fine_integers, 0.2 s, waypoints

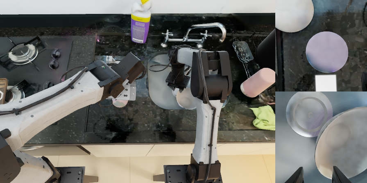R 404 -266 90, -14 -23 -96, -48 -83 27, 34. L 289 39 298, 42 5 -91, -2 -100 -6, 98. Camera -5 -8 870, 45 -6 -89, -2 -100 5
40425,-26574,9033,27804,-7454,-1134,3444,28905,3882,29825,-30163,436,-6618,9767

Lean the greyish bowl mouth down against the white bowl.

40431,-26574,9034,27804,-7454,-1131,3404,29427,7720,35564,-30335,177,-7918,9818
